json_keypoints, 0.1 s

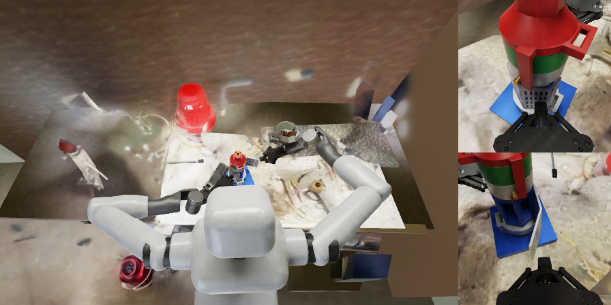R 456 -137 108, -1 79 -61, 100 1 0, 0. L 369 7 98, 64 -59 -50, -67 -74 0, 0. Camera -124 25 1135, 52 -1 -86, -3 -100 -1
{"right": {"points": [457.3, -232.1, 181.1, 445.9, -137.3, 107.8, 465.9, -137.0, 107.8]}, "left": {"points": [291.9, 77.7, 157.7, 361.8, 0.1, 97.8, 375.3, 14.8, 97.7]}}

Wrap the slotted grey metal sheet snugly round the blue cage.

{"right": {"points": [464.5, -224.4, 174.1, 446.9, -129.1, 102.6, 466.8, -127.6, 102.4]}}
